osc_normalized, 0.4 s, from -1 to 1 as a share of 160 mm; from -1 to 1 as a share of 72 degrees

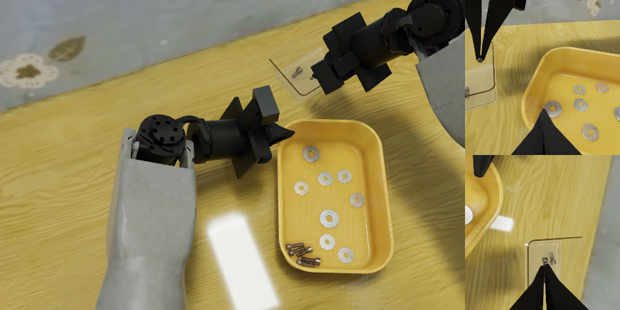R 528 -207 100, 39 37 -84, 89 7 44, 2. L 472 -109 75, -21 -89 -40, -97 23 -2, 0. Camera 263 109 662, 35 -20 -92, -50 -87 0

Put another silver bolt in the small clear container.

[0.168, -0.149, -0.028, 0.042, 0.050, -0.053, 1.00, 0.000, 0.000, 0.000, 0.000, 0.000, 0.000, 1.00]
